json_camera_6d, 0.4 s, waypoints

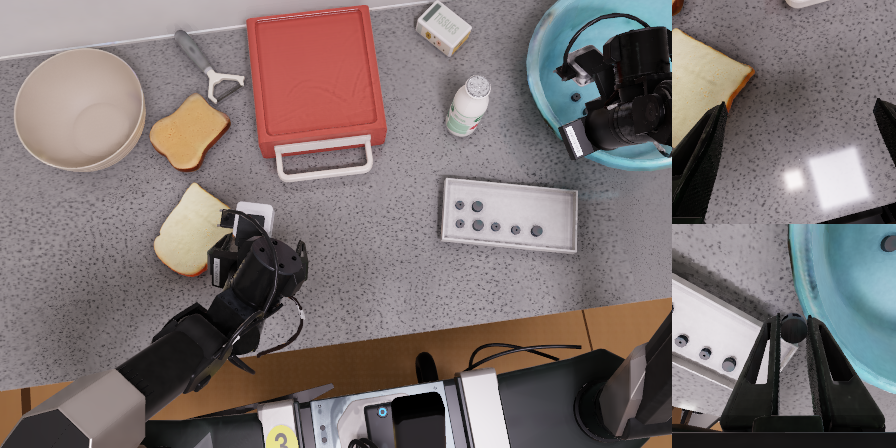R 335 -126 891, -11 -2 99, 91 -41 9, 15. L -96 29 857, 7 -46 89, 99 11 -2, 94. Camera 987, 0 -22 -98
{"right": {"position": [0.335, -0.126, 0.891], "rotation": [-0.408, -0.910, -0.068, 0.906, -0.413, 0.091], "gripper": 0.015}, "left": {"position": [-0.096, 0.029, 0.857], "rotation": [0.084, -0.883, -0.462, 0.994, 0.107, -0.024], "gripper": 0.094}}

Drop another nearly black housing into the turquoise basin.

{"right": {"position": [0.386, -0.183, 0.926], "rotation": [-0.395, -0.917, -0.056, 0.912, -0.399, 0.092], "gripper": 0.009}, "left": {"position": [-0.096, 0.029, 0.858], "rotation": [0.084, -0.883, -0.462, 0.994, 0.108, -0.024], "gripper": 0.095}}
